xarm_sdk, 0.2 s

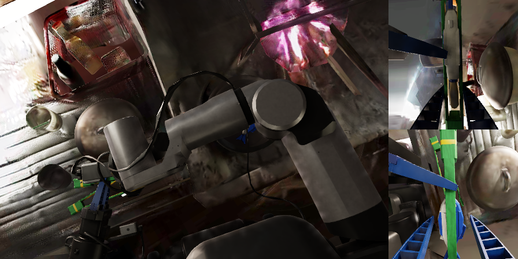R 299 145 137, 4 24 -97, 99 -16 0, 62. L 307 212 119, 88 -48 1, 0 -1 -100, 28. Camera 183 9 1001, 19 -7 -98, -32 -95 0
right.set_servo_cartesian([298.9, 145.1, 136.6, 179.9, -13.8, 80.8])
right.set_gripper_position(515)
left.set_servo_cartesian([306.7, 211.8, 119.5, -89.6, -0.4, -118.9])
left.set_gripper_position(231)

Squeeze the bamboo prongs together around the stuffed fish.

right.set_servo_cartesian([297.1, 121.2, 166.9, 179.2, -16.9, 82.0])
right.set_gripper_position(519)
left.set_servo_cartesian([306.9, 211.8, 119.6, -89.6, -0.4, -118.8])
left.set_gripper_position(0)
